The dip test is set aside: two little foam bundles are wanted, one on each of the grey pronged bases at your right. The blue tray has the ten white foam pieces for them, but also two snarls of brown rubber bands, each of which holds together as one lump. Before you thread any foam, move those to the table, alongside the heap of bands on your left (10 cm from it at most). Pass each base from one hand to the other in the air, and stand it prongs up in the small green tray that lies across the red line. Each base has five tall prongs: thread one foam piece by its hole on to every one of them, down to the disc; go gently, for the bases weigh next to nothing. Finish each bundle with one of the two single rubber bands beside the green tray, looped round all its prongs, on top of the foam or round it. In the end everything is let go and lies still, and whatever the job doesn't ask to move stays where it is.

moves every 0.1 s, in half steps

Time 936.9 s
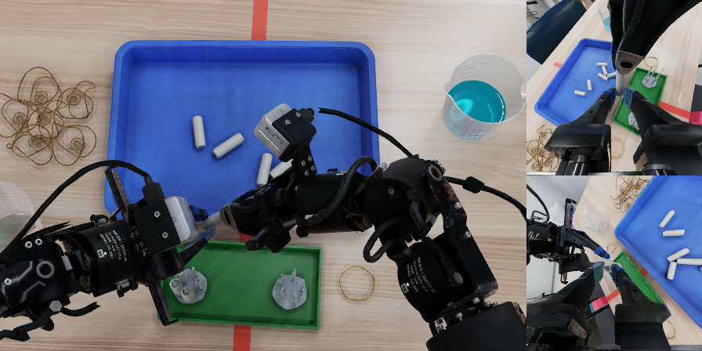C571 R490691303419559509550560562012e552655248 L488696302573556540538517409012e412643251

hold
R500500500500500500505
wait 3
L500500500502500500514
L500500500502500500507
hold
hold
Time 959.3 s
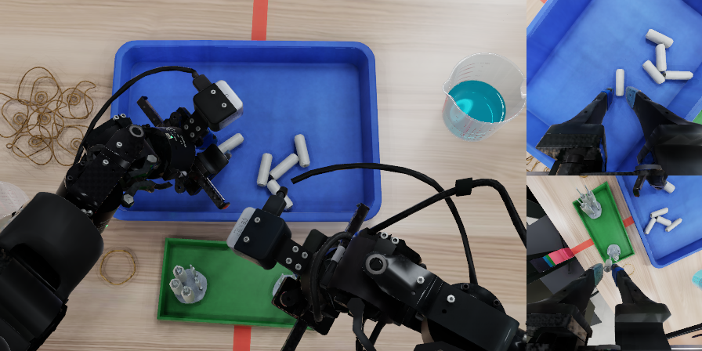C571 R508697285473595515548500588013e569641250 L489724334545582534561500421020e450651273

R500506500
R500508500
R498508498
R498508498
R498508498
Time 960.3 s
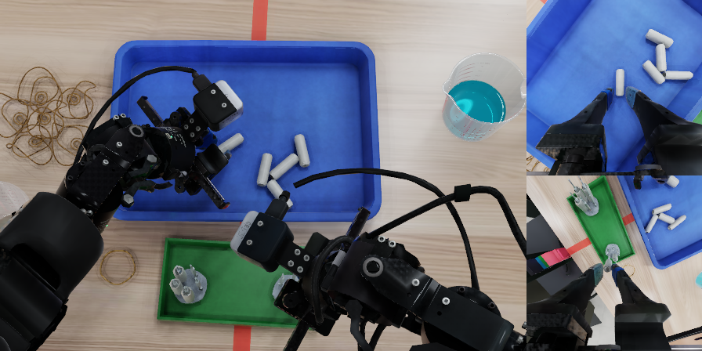C571 R509701286474595515548499588013e568642250 L489724334545582534561500421020e450651273

R496514498
R496510498
R494510498
R494514498e493512490
R496510498e493510490
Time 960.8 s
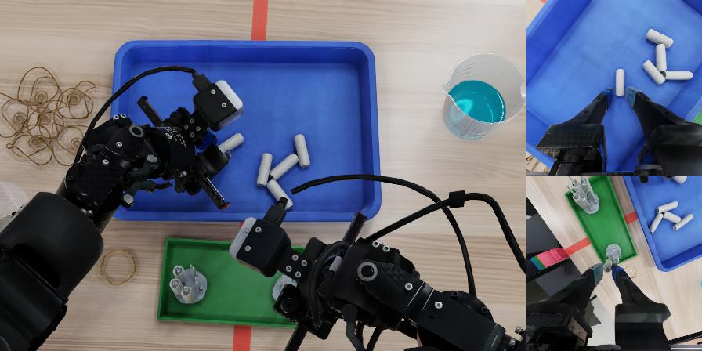C571 R509704285474595514547500588013e567644249 L489724334545582534561500421020e450651273

R498508500
R498510504
R496510502
R496504500
hold
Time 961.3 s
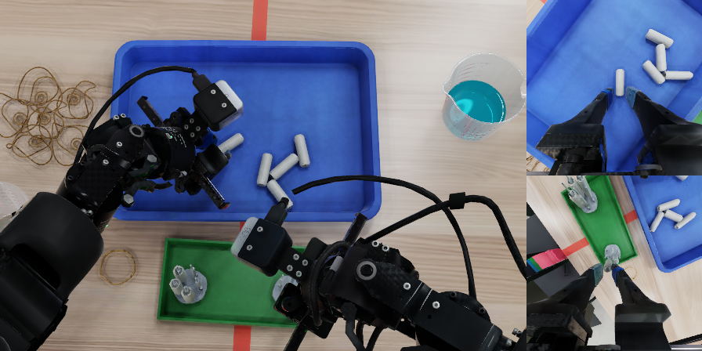C571 R509706286474595515548500588013e567644248 L489724334545582534561500421020e450651273

hold
hold
hold
hold
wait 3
R500500500500500500514 L500500500500500500489
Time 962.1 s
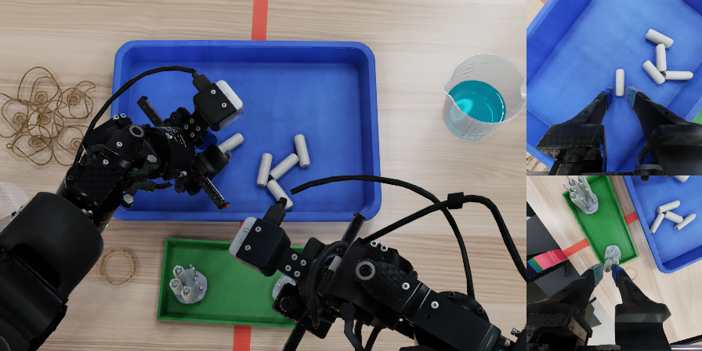C571 R508706286473595515548500588015e567645249 L489724334545582534561500421017e450651273

R500500500500500500509 L500500500500500500489
L500500500500500500495
hold
hold
hold
R500484500 L496480496500500500506
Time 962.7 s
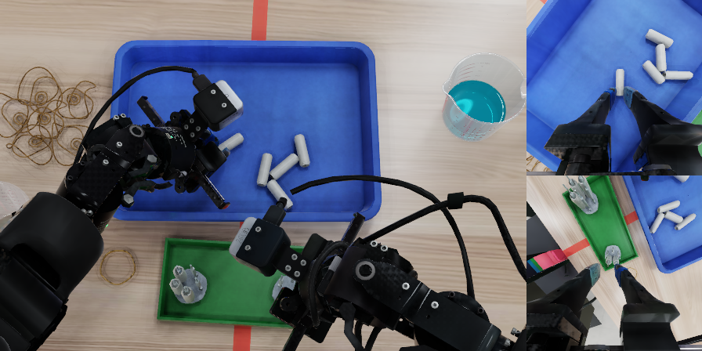C571 R508706286473595515548500588022e567645249 L489724334545582534561500421012e450651273

R500468500 L490462493
R496452506495506516500 L489450489511504487500
R499446518492514529500 L487450483519508479500
R500446532492516531500 L490456469521510477500
R496450536490516531500 L496456462520512475500
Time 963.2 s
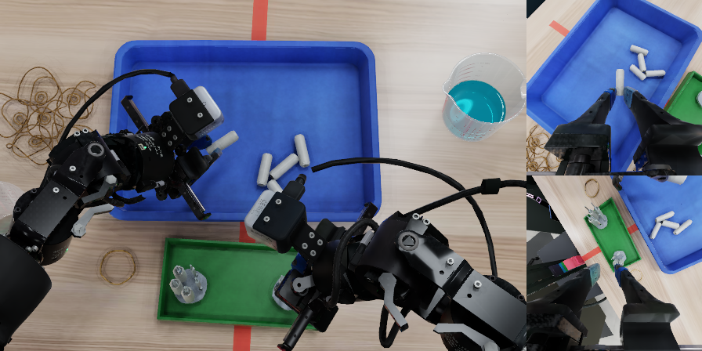C571 R506695287455589509552518583022e570641248 L487712329558571540555502416012e436655263

R495454544490516533500 L497462456520512475500
R495460548490518531500 L495466456521512477500
R491464551490518531500 L495470452521512479500e450488465
R487468551490516531500 L497470450521512477500e454484471
R477474551490516533500 L497476446521512479500
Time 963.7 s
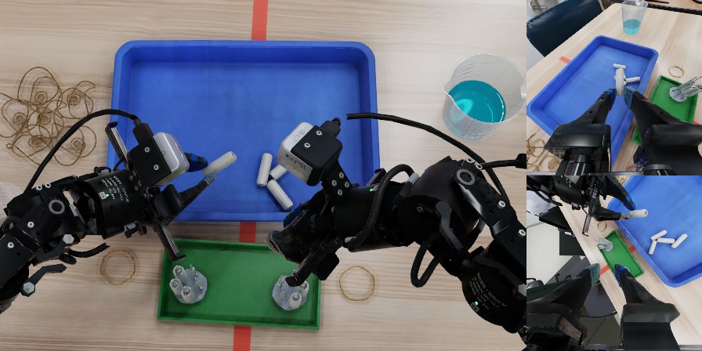C571 R502686297433574507554543572022e569641250 L487702318577546544547507412012e424653254

R473480552488516533500e467530512 L499478446519512479500
R484488531493510520500e474528504 L498488466509508487500
R481504515493510516500 L498492472509506489500
R476516507491510519500 L500486470513506487500
R473514510491510523500 L496492464511506489500
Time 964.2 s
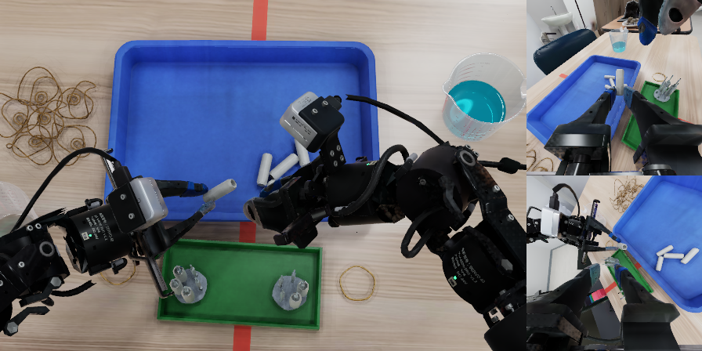C571 R496685304420559510551558564022e563647251 L488698310585529543541512410012e421652249

R486508507495506512500 L495498478506504494500
R492504502e479520491 L497496484504504494500
R494502500e479520489 L497494484506504494500
R494504498 L495500482506502496500
R498506500 L495502482506502496500
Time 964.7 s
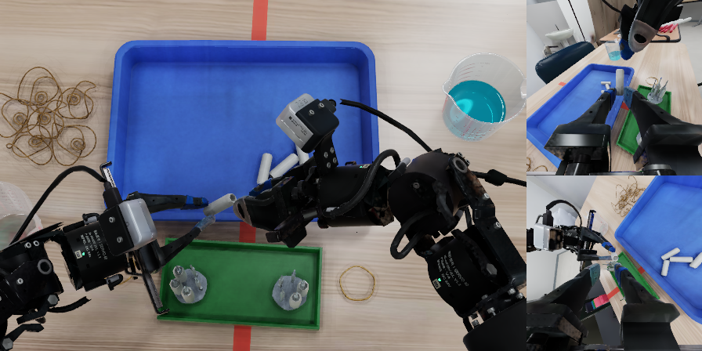C571 R494687304418556511550561562022e560650250 L489696306589521541539515409012e420652248

R496504500 L495500484506502496500
R494504498 L495500484504502496500
R496504498e486512493 L495500486504502496500
Re488512495 L495502490
L494504496
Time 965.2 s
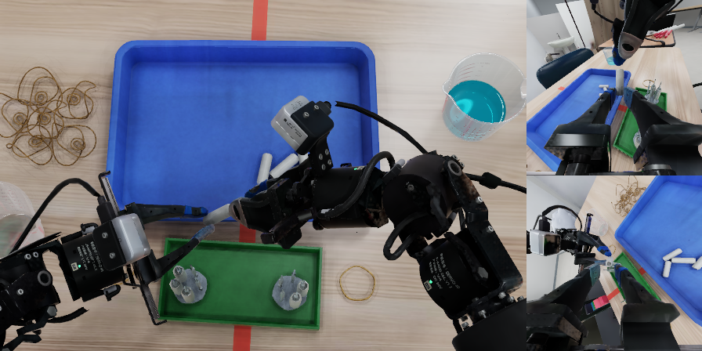C571 R493688304418556511550561562022e557652249 L489695303590515540538517409012e420652247

L496504498
L496502498
L496504498
L496504498
L496502498
hold
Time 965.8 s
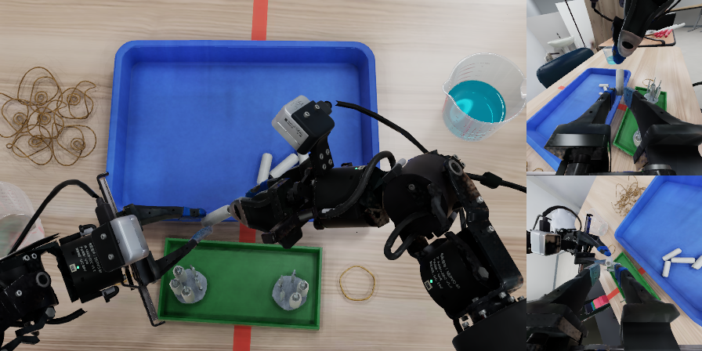C571 R493688304418556511550561562022e557652249 L488695303590516540538517409012e420652247

hold
hold
hold
R494506500502502498500
R488510501502502496500
R482506499502502496500
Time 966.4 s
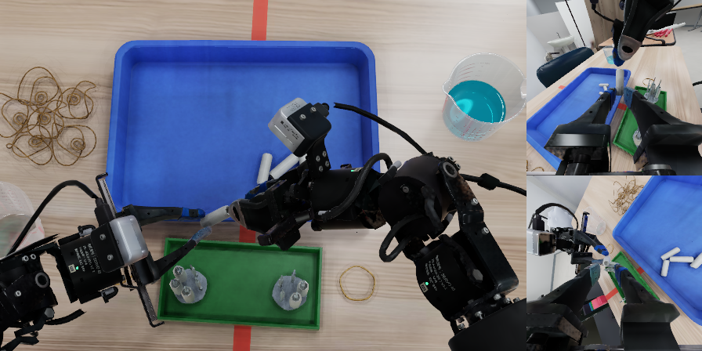C571 R493689304419558511552559562022e557652249 L488695303590516540538517409012e420652247

R484504501
R484506499
R486510497
R488512497
R492506498
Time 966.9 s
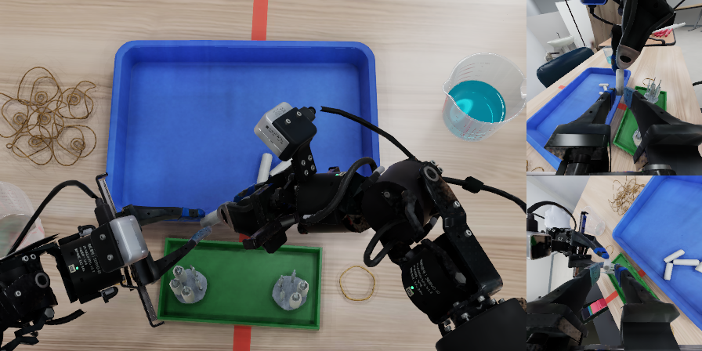C571 R490691304420559512552558562022e555653249 L488695303590516540538517409012e420652247

R496502500
hold
hold
hold
R498500500500500502487
R498500500500500502487
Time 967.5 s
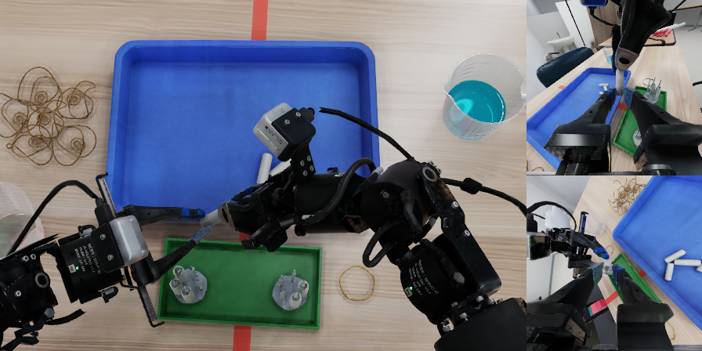C571 R489691304420558512552559562014e555654249 L488695303590516540538517409012e420652247

R498500500500500500494
hold
hold
hold
R500500500500500500505
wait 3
L502500500500500500514
L502500500500500500508
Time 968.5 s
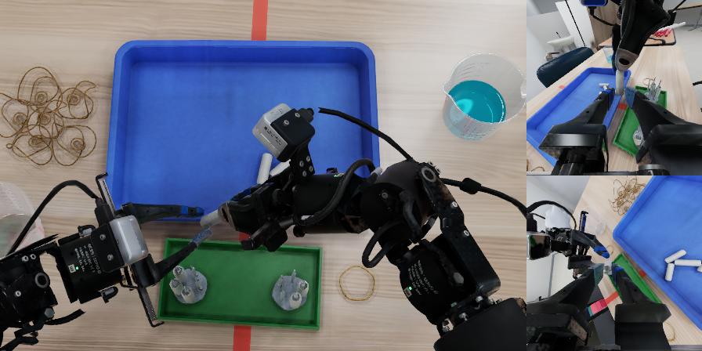C571 R489691304420559512552558562012e555654249 L488695303590516540538517409017e420652247

hold
hold
hold
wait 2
R508490502 L488498495
R516482503 L475496489
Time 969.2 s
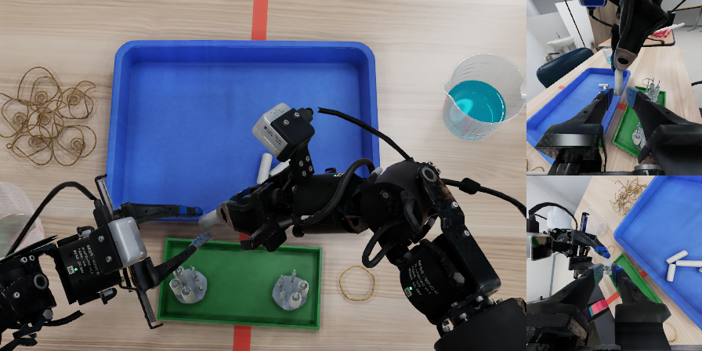C571 R489690304419558512551559562012e555653249 L487695302590516540537517409020e419651246

R526478498505494486500 L467498490491498513500
R536476498512488471500 L472498494481494523500
R534476492516484467500 L476488503482494525500
R535484484514484467500 L480486507481496523500
R533490476512482467500 L483486515481496523500
